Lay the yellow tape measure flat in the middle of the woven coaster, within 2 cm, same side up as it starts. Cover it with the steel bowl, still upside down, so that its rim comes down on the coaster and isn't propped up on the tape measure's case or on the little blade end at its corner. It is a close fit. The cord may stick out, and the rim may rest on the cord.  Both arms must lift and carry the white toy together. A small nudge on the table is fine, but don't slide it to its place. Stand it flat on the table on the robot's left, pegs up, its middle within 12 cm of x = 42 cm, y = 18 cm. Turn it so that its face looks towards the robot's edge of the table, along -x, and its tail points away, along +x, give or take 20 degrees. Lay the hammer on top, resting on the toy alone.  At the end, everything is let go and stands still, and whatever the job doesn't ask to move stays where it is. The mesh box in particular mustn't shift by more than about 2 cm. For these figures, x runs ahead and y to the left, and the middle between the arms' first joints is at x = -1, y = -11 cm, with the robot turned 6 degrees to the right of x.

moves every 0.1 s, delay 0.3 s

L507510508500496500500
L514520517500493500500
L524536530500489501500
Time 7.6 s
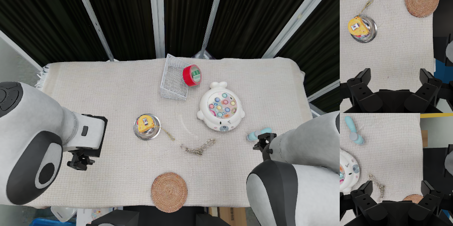C569 R567651263500600497491497400085e556562148 L444647276502600499490499400085e432562161

L529542536500486501500
L531544539500485501500
L530542538500485500500
L528542538500485500500
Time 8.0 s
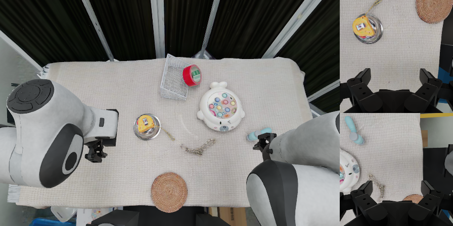C569 R567651263500600497491497400085e556562148 L452659286501600500506500400085e434558174

L529542538500485501500
L530543539500485501500
L530543539500485501500
L522533530500489501500
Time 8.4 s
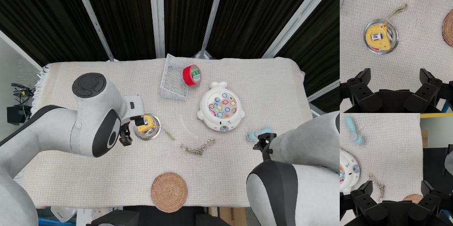C569 R567651263500600497491497400085e556562148 L465677301501600500528499404085e439556201

L515523522500492501500
L506507510500496500500
L501502503
hold
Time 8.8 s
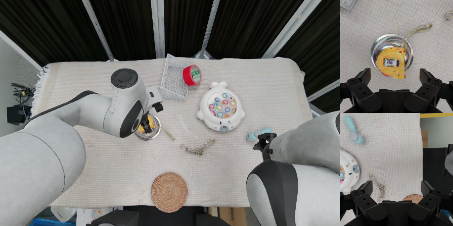C569 R567651263500600497491497400085e556562148 L474692313500600499544499410085e442559222

hold
hold
hold
L496511500500502500500
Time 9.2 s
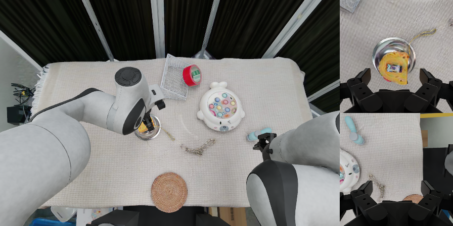C569 R567651263500600497491497400085e556562148 L475692314500600499545499411085e443561226

L492523500500503500500
L492531501
L496530502501502500500
L500520501
L501516501
L500509501500499501460
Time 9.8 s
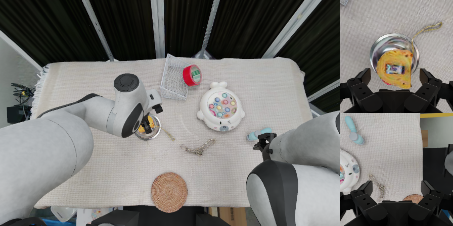C569 R567651263500600497491497400085e556562148 L472702314500600499542499409085e443563230

L500505502500499501460
L501501502500500500460
L500501501500500500460
L500501500500500500460
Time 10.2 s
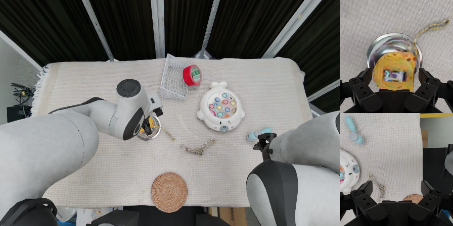C569 R567651263500600497491497400085e556562148 L472706314500600500542500409072e443565233

L500501500500500500460
L500490500500500500460
L500479500
L505465489
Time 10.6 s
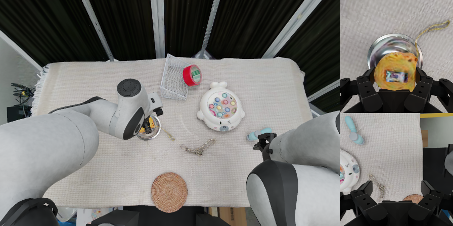C569 R567651263500600497491497400085e556562148 L472706314500600500542500409066e443564232

L511460477
L520475456
L525489446
L528500440
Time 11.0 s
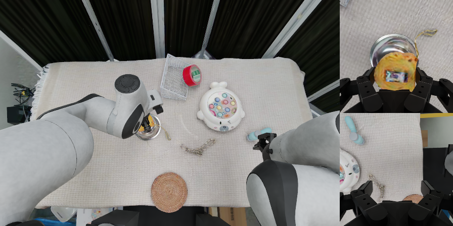C569 R567651263500600497491497400085e556562148 L474695310500600500541500409066e443561224

L528498442
L527497442
L527498442
L528499442
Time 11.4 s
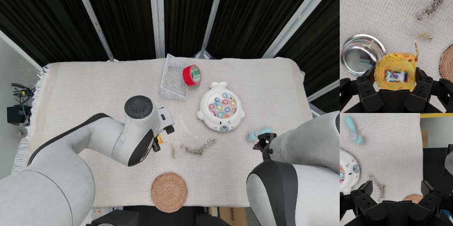C569 R567651263500600497491497400085e556562148 L485693287500600499541499409066e444556207

L528499443
L526502444
L524505445
L514521462
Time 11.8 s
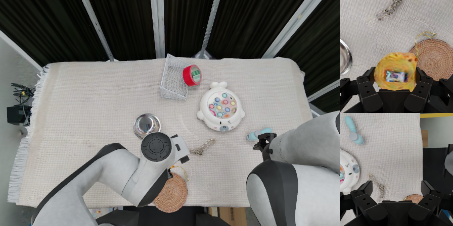C569 R567651263500600497491497400085e556562148 L497693263500600499541499409066e443555193

L505535477
L496537496
L495528503
L498509506
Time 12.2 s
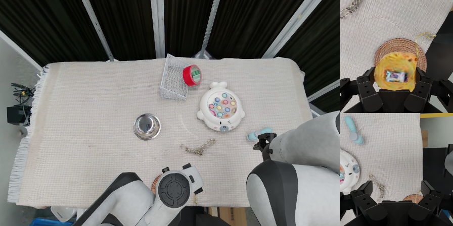C569 R567651263500600497491497400085e556562148 L503701245500600500542500409066e444555189

L500502502
L502499500
L501499501
L501499501
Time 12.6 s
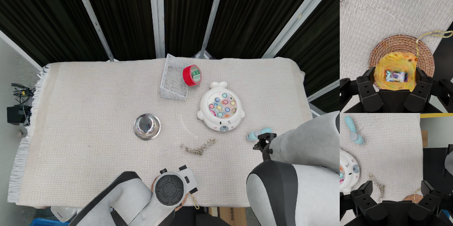C569 R567651263500600497491497400085e556562148 L501708246500600499542499409066e449556199

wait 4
L496507498
L492514495
L491519494
L494518494
L498512497
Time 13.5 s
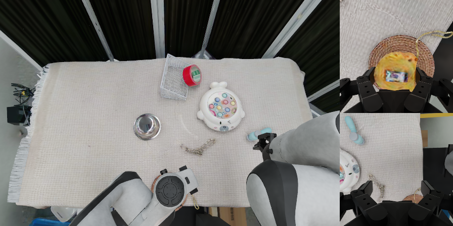C569 R567651263500600497491497400085e556562148 L500710245500600500542500409066e450556201

L499509497
L499505499500500500519
L499503500500500500519
L500502500500500500519
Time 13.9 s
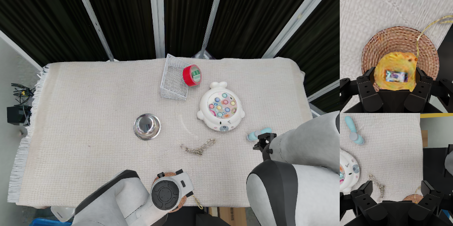C569 R567651263500600497491497400085e556562148 L498715243500600500542500409066e451557208

L500501500499500500513
hold
hold
hold
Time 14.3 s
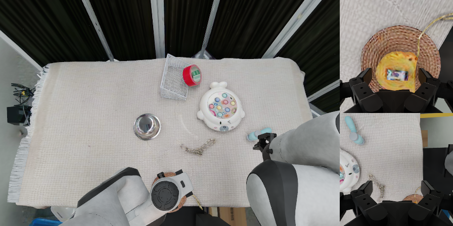C569 R567651263500600497491497400085e556562148 L498716243500600500542500409085e452557210

hold
hold
hold
hold
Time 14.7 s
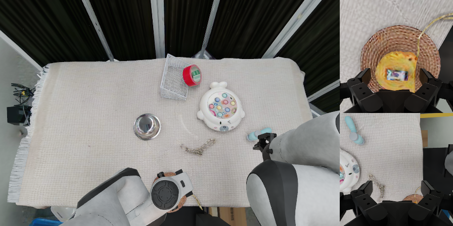C569 R567651263500600497491497400085e556562148 L498716243500600500541500409085e452557210

R498503510499500501495 L500488500500501499500
R495507520499500503495 L501475500499502498500
R487514535497501505488 L496458505499504497500
R480519542496501506492 L493449508498506496500
R469523542496501507489 L483462525497508495494
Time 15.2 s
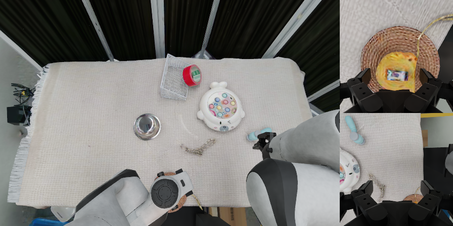C569 R567652266498600496490496401080e557560154 L498713244501600499541498409085e449557202

R462526538497501507495 L476479537496509494494
R456528531497501507493 L470495548495509493491
R454529529497501507500 L471498551495510493495
R454529528496502507494 L471499552496510493491
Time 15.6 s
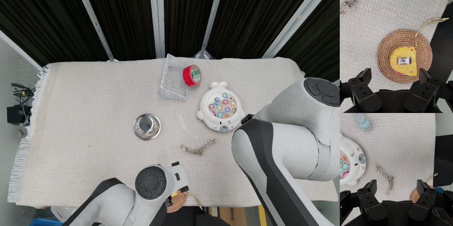C569 R555661282488599491490490401067e559555176 L492697253508600495530493405079e441555186

R454529528497502506500 L471500553496510493494
R454529528497501506493 L470500552496510493491
R453529528497501506500 L471499552495510493495
R454529528496501507494 L471499552495511493491
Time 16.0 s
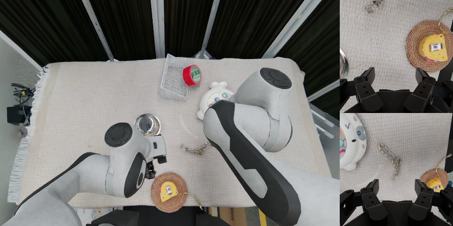C569 R537674293479597486489484402060e557556196 L480697274517598488515485402068e441555201

R454529528496501507500 L471499553495511493494
R454529526497501506495 L472501551496509494492
R453530525498501505500 L472503549496509494495
R454529520498501504500 L476509543497508495495
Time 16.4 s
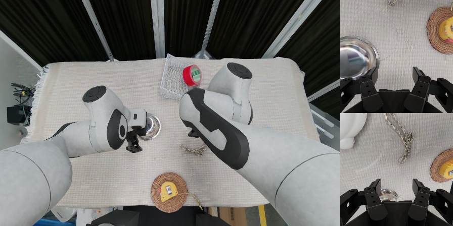C569 R518686304470594482489478403053e554562216 L467696296524595478498478402057e440559220

R455529516498501503500 L478513540497506496500
R466523511 L485514528498504498500
R475517507 L491510519499502498500
R489506502 L497503507
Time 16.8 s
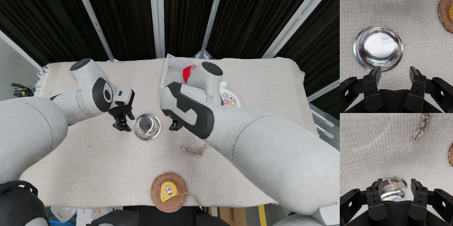C569 R499698312464591479489474404051e549571230 L456700314529592472486475404050e438566237

R497501501
hold
hold
hold
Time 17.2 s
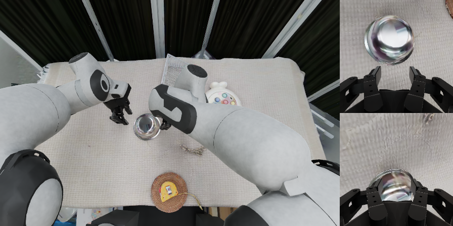C569 R493703313464591480489474404051e547576235 L453703319530591470484474405050e437571244

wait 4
R496512501 L502512500
R492524501 L504524500
R490532502 L506532501
R492528503 L506530501
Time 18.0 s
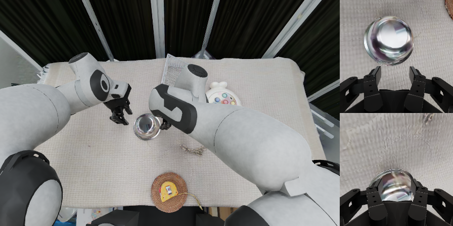C569 R493703313464591479489474404051e546577236 L454703318530591470484474405050e437572245

R493514504 L507516501
R492507503 L508508501
R491502502 L508502501
R493501501 L506502500
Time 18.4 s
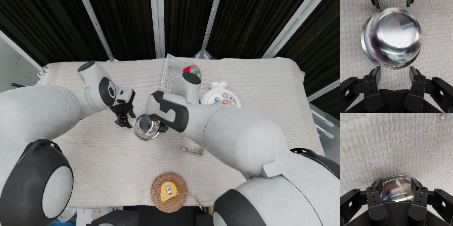C569 R489715314464591479489474404051e544582241 L456715318530591470484474405050e438575249

R491501503 L508502498
R488501503 L512502498
R488501503 L512502498
R488501503 L512502498
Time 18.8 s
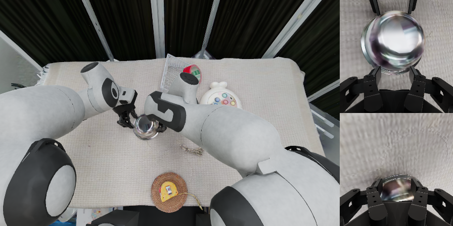C569 R488715314464591479490474404051e544583242 L458715318529591471484474405050e438576249

R488501503 L512502498
R488501503 L512502498
R488501503 L512502498
R488501503 L512502497
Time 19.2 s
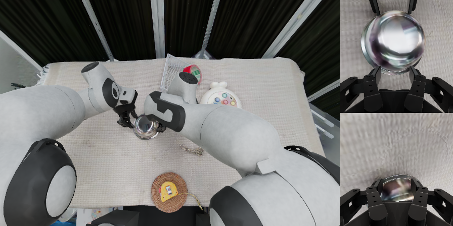C569 R488715314465591479490473404051e544582241 L458715318529591471484474405050e438575248

R488501503 L512502498
R488501503 L512502497
R488490503 L512491498
R488479503 L512480498
R491462495 L514463489
R494452486 L517455480
R501465467 L524468462498501499500
R506481455 L529484451
R509497447501502502500 L532500442
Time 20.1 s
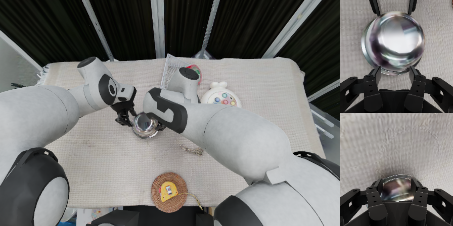C569 R488703312465591479490474404051e545576235 L458702316529591471484475404050e438570241

R509498449502502503500 L532501443
R508498449502502503500 L531501443500501499500
R508498449 L532501443
R508498449 L531502443
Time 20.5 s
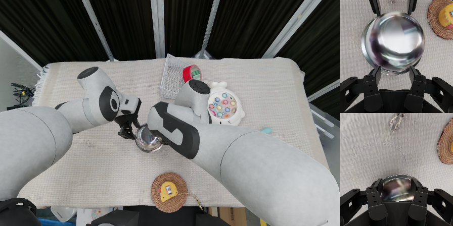C569 R496700291465591478489473404051e548565220 L466699296528591470483474405050e440562227

R508497449 L531501443
R508497450501502502500 L531501444
R508498450 L532501444500501499500
R508497450 L531501444
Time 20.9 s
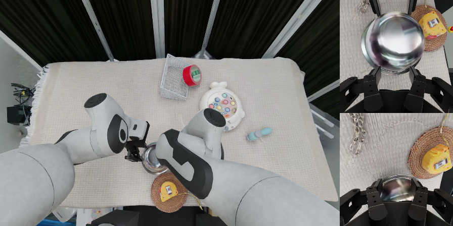C569 R504701268464591479488473404051e551558204 L474700273528591470482474405050e441557212

R508497450 L531500444
R503496463 L526499457
R497495477 L521499470499501499500
R491495494 L514498488
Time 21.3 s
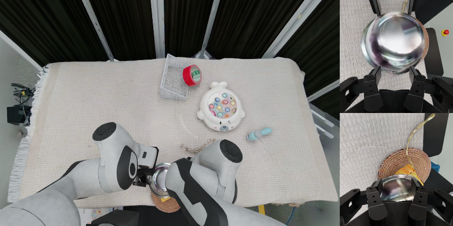C569 R513702246464591480487473404051e552555188 L483701251527591470481474405050e441555199

R489495501 L512497495
R488494505 L511497498
R488494505 L511497498
R488494505 L511497498
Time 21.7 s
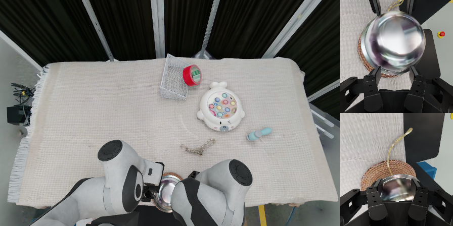C569 R515702239464591480487474404051e554555180 L486702245527591470481474405050e440554194

R488494505 L511497498
R488494505 L511497498
R488494505 L511497498
R488503505 L510505498
R487511506 L510513498499499498500
R488517508500495502500 L510519496499494498500
R488516510500491501500 L511518495499491498500
R488510511500487502500 L511512494500487499500
R488507511500485502500 L511509493500485499500
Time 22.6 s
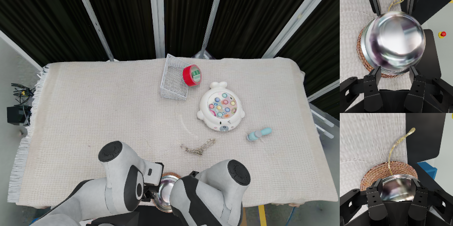C569 R515707239465591479490474404051e552555187 L485707244528591470484474405050e442555198

R489503508499489502500 L512504495500489498500
R489502505499495501500 L512502498500494498500
R490501503 L513499501499498498500
R490500502 L513498502
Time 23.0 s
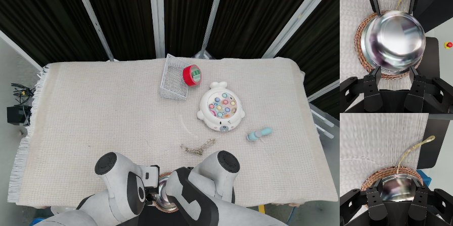C569 R514711242469591473508474404051e550556198 L484712241533592477503475403050e444555202

R490499502 L513497502
R490499502 L513497502
R490499502 L513497502
R490499501 L512497502
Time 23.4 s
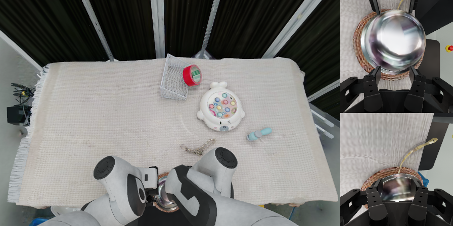C569 R514712243469591473509474404051e551556198 L485713241533592477504474403050e443555200

R490499501 L512497501
R490499501 L512497501
R498498502 L504495501
R506497503 L496494501
R510478508 L495475503
R513460513 L494460505
R515452522500498500500 L504454511501499500500
R518460528501496500500 L509461515501497501500
R527481542502494500500 L519480525501494503492
R532492551503492500500 L525490532502491503492
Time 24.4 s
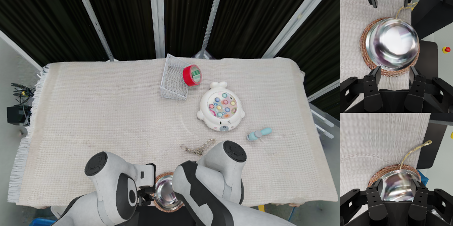C569 R519698248469591473511476404051e554555191 L484699244535591478505475403050e438555188

R534501556503490499500 L530500535503490503489
R533501557503490499500 L530503535503490503494
R532500556504490500500 L532502535503490503490
R533500555504490500500 L532501536503490503494
